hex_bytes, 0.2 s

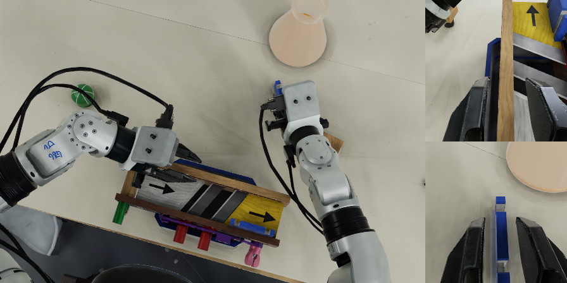R 121 876 309, -21 51 83, 97 0 25, 22. L -31 790 165, 83 50 -23, -27 -1 -96, 25. Camera 918, 0 97 25, 100 0 0

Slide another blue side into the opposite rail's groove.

7D77F085F81181C817BCC800800800800800800AF8
